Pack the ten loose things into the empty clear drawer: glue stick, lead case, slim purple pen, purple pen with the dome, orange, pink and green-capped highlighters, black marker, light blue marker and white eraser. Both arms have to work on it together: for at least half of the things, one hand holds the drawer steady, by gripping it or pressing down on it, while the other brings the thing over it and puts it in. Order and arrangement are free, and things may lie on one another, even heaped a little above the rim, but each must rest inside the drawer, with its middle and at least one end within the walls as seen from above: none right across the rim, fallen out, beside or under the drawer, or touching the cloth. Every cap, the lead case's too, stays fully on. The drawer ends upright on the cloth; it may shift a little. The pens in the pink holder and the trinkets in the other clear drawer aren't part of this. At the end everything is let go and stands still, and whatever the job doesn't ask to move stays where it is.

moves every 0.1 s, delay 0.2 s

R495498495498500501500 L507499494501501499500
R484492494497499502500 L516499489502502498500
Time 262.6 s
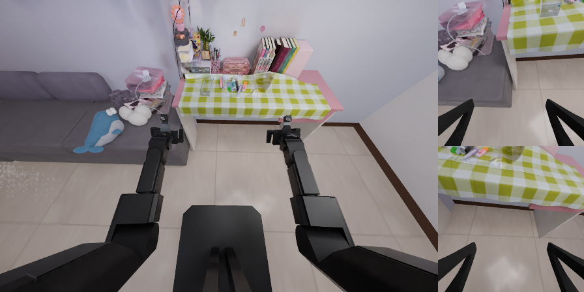C559 R576630352513554583599484495099e577606234 L434631354490554583599514502099e430606235

R476486488496499503485 L525500479503504498500
R471485482494499503485 L535499475504506496500
R469488484496498504492 L533498480503505496500
R466486485496498504490 L531496482504504496500
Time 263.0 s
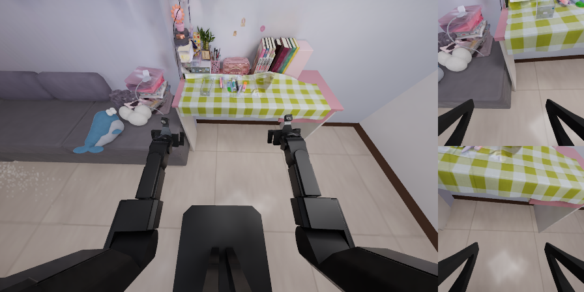C559 R573629347513562577599485495083e576607233 L439631347494551586599513498099e430607230

R466486481494499504490 L533494481505505496500
R467486484496498504494 L531497480503504496500
R466486484496497504489 L532499479503504496500
R468486481494498504489 L532495480505505496500
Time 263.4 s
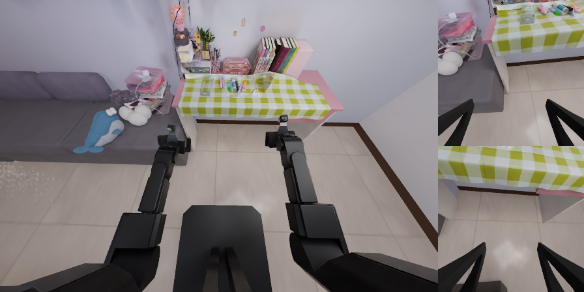C559 R563626340510569572599489497072e571608230 L449631340502548588599510493099e433608222

R469486484496499504493 L529496481504504497500
R467486483496499504490 L530498479503504497500
R467487480493499504490 L533496479504505496500
R469487483495498504494e490501498 L529496481503504496500
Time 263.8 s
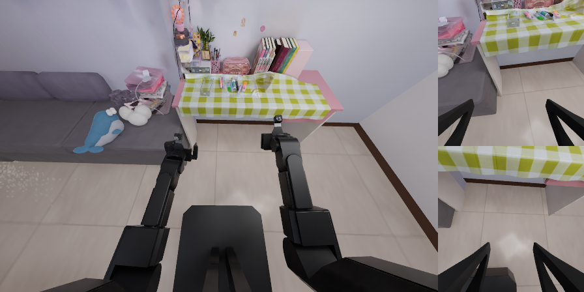C559 R556623333508576564600492497056e566609228 L458631333508542590599508488099e436607214

R469486485496498504490e492500500 L529498479503504496495
R471486482494498503490 L532495479505504496495
R475487485496498503494 L530496480503504497500
R477488489498498504496 L530497479502504496500
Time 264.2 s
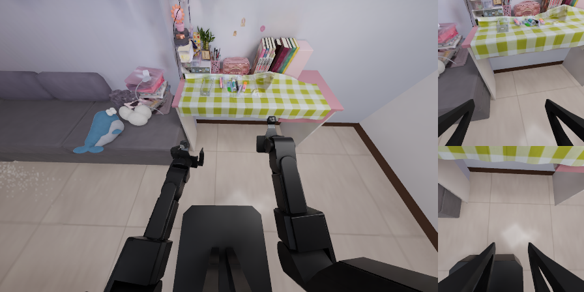C559 R547621326505583555600495498038e562609228 L468630325515536592598506482094e438607207

R480491490498499503500 L530494480504505496500
R484492493e498500502 L528496482503504497500e503497488
R486494496e503499503 L526498482502503497500
R492495498 L523495486503503497500
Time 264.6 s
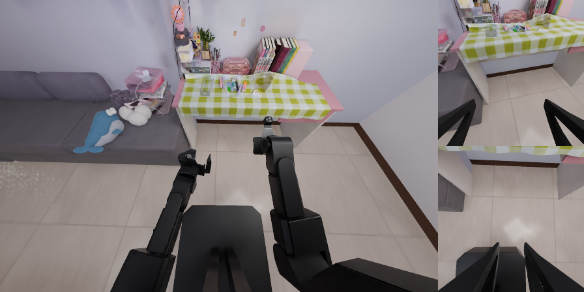C559 R541618322502585552600499498034e560610228 L478630317522532592597503476094e440605201

R498496500 L518497486502503498500
R498496500 L517497488502502498500
R497496500 L515496491
R497496500e508499504 L513497492501501498500e501499497
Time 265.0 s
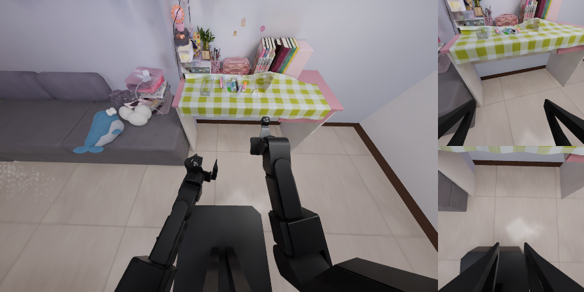C559 R539618322501585552600500499034e561610228 L484630313527528592596502471094e440605198

R498497500e509499505 L511496494e498499499
R500497501 L510497494501501498500
R499496502 L506498494
R499497501 L506500493500501499500
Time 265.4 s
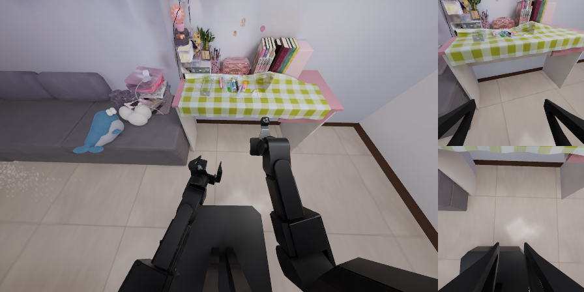C559 R539618321501585552600499499034e562609228 L488629310529525593595501470094e441604197

R499498501 L506499494
L504499497
L502499498
L502499499
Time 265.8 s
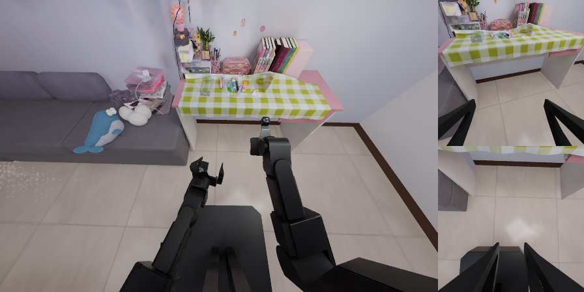C559 R539618321501585552600499499034e562609228 L490629309530525592595500470094e441604196

L502499498
L502499498
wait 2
L500498501
L500498501
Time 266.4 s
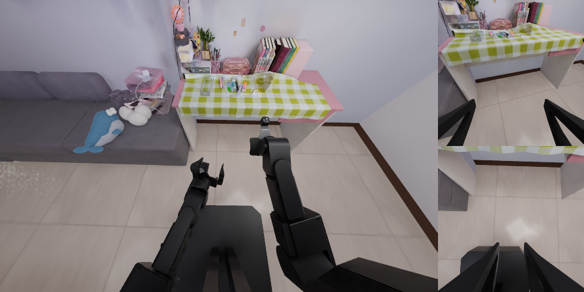C559 R538618321500585552600500500034e562609229 L490629308530525592595500469094e441604196

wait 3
B505500502
B510500503
B515500503
B519499503
B521499503
B521499503
B521499503
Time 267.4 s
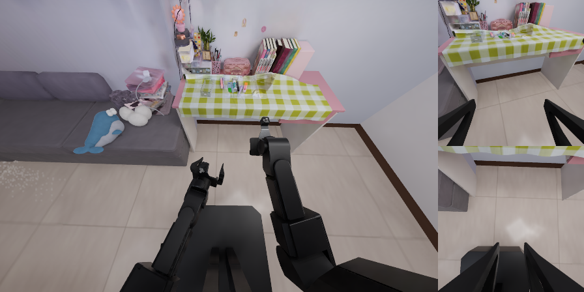C560 R543619320499585552600500502034e569610228 L495630306528525593596500471094e448605193

B521499503
B521499503
B521498503
B521498503
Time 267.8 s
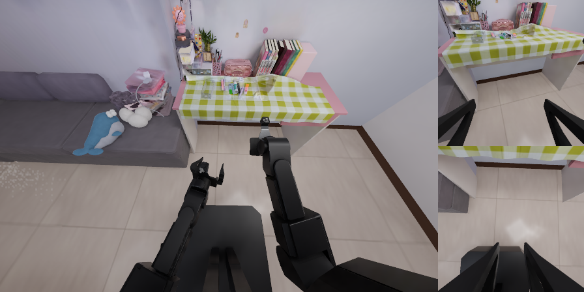C559 R542617322500585552600500500034e567609229 L494628309529525592595500470094e446603196

B521498503
B521498503
B520498503
B520498503
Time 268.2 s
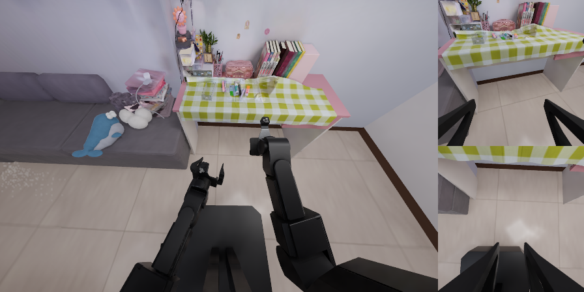C559 R544615321501585552600500499034e568607228 L496626308530525592595500469094e446601196

B520498503
B521498504
B521498504
B521498503
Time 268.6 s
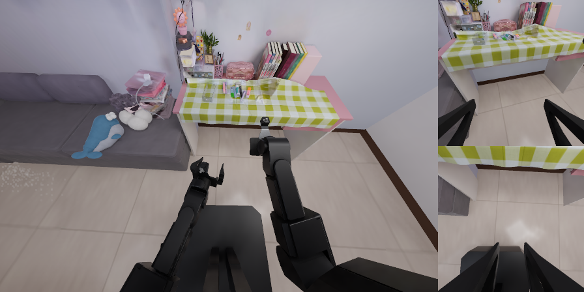C560 R540616320500585552600500500034e565608228 L492627307529525592595500470094e444602194

B521498503
B521498503
B521498503
B521499503
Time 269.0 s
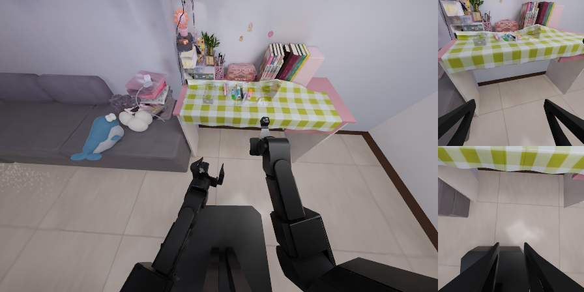C560 R541616320501585552600500498034e564608227 L492627308531525592595500468094e442603196

B520499503
B520499503
B520498503
B521498504
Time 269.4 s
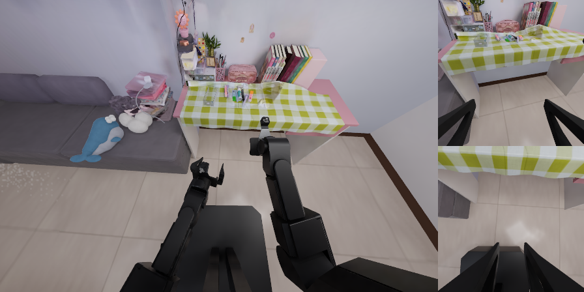C560 R543619319501585552600500499034e567610226 L495630306530525592595500469094e446605194

B521499503
B521499503
B521499503
B521499503
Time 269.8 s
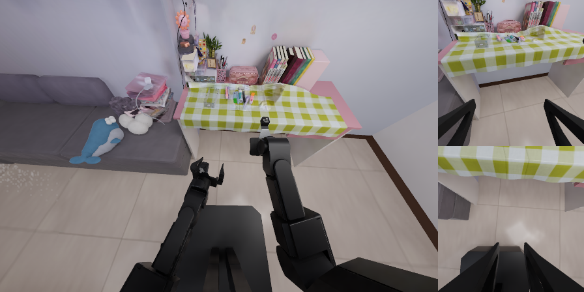C560 R544621322500585552600500500034e569613230 L495632309529525592595500470094e447607196

B521499503
B521499503
B521499503
B520499503
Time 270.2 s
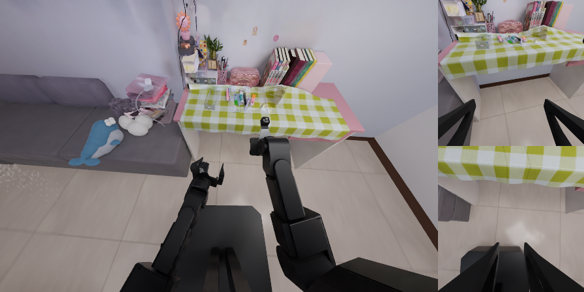C560 R544618319500585552600500500034e568610227 L495629306529525592595500470094e447604194

B520499503
B520499503
B521499503
B521499504
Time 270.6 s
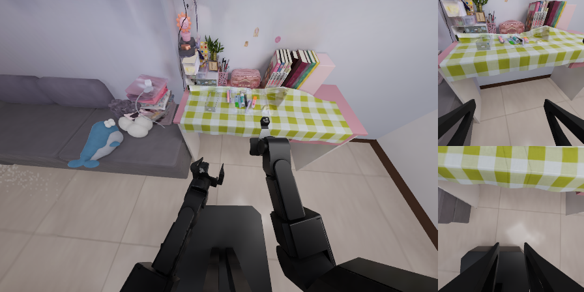C559 R542618320501585552600500499034e565610227 L493629307530525592595500469094e444604195

B521499504
B521499503
B521499503
B521500503
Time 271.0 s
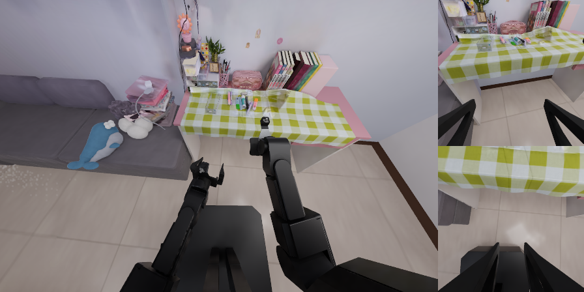C560 R543617320500585552600500500034e567609227 L495628306530525592595500470094e446604194

B521500503
B521500503
B521500503
B520500503
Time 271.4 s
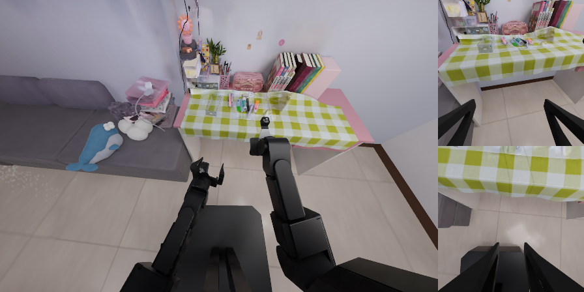C560 R543618319500585552600500500034e568610226 L495629306529525592595500470094e447604193

B520500503
B520500503
B521501503
B521501503
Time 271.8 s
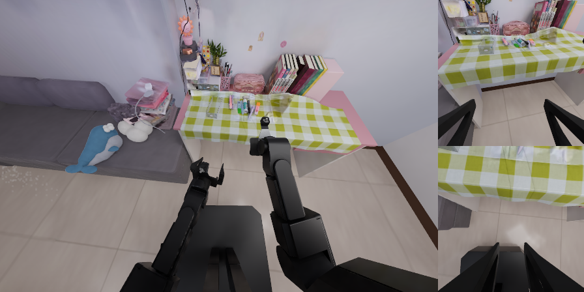C559 R540618321500585552600500500034e564609228 L492628307530525592595500469094e443604195

B521501503
B521501504
B521501504
B521500503
